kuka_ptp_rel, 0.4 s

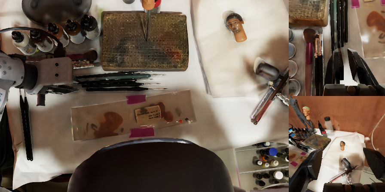R joints 15 -16 -70 -38 22 49 80, 170 -281 199, 88 39 -28, 38 -92 -8, 80. L joints -33 55 -32 20 -8 -4 -73, 249 145 19, -7 -64 -77, -100 6 4, 13. Camera 92 11 719, 16 -2 -99, -11 -99 0

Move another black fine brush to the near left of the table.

L: PTP_REL {A1 -0.02, A2 0.08, A3 -0.06, A4 -0.04, A5 -0.01, A6 -0.16, A7 0.11}
L: GRIP(12.2)
